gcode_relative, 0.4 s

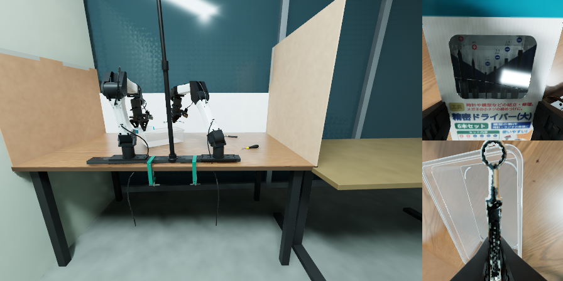R 397 69 173, 29 27 -92, -83 -41 -38, 10. L 207 253 153, 5 -4 -100, -55 -84 1, 74. Camera -893 -193 369, 97 -2 -26, -2 -100 0

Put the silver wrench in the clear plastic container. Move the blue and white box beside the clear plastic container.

T1 G91 G1 X11.7 Y56.8 Z-8.6 A1.3 B-2.5 C1.5 S0.0
T2 G91 G1 X-0.7 Y-0.2 Z0.0 A-0.1 B0.0 C-0.1 S54.6
